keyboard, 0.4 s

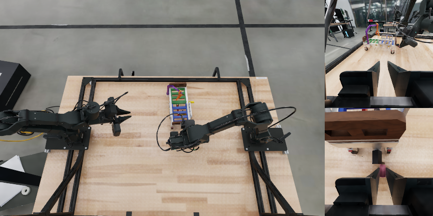R 126 988 329, -3 91 42, 100 1 6, 13. L -168 889 404, 90 35 27, 29 1 -96, 17. Camera 1017, 0 90 44, 100 0 0

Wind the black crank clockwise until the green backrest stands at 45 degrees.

R> a26 r4 s1 x13 L> x1
